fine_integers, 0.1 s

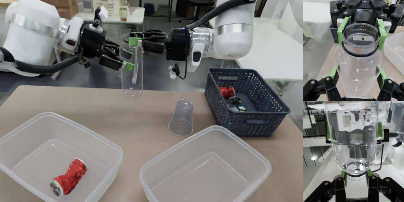R 536 53 330, 0 100 0, -100 0 0, 39. L 536 57 253, 7 -91 -40, -100 -9 2, 69. Camera -83 20 573, 79 -5 -61, -1 -100 6
53627,5325,32962,-12065,12110,12068,3859,53641,5717,25318,15876,-14393,10183,6927

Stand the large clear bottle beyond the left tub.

53632,5323,32959,-12054,12111,12072,7673,53646,5716,25315,15875,-14393,10181,2951
